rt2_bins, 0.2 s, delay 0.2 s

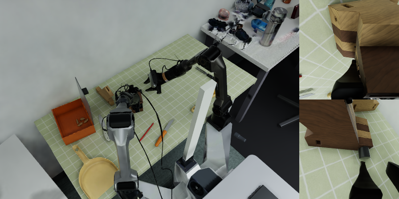R 404 -139 58, 53 55 -65, 84 -42 33, 40. L 345 -31 94, 32 -59 -74, 76 -31 57, 64. Camera -321 443 1147, 47 -39 -79, -64 -77 0

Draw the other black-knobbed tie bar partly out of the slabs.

0 128 131 125 127 126 132 151 128 128 128 128 128 128 122
